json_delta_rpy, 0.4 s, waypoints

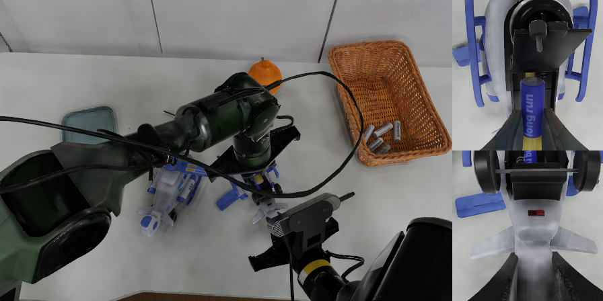R 259 -73 61, 72 41 -56, 49 -87 0, 16. L 326 -28 131, 6 -11 -99, 49 -86 13, 13. Camera 16 0 761, 48 4 -88, 7 -100 0

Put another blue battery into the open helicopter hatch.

{"right": {"position": {"x": -1.1, "y": -0.9, "z": -1.7}, "rotation": {"roll": -1.0, "pitch": 1.1, "yaw": 0.1}, "grip": 0.00}, "left": {"position": {"x": -6.0, "y": -1.0, "z": -16.6}, "rotation": {"roll": 0.1, "pitch": 0.4, "yaw": 0.0}, "grip": 0.07}}
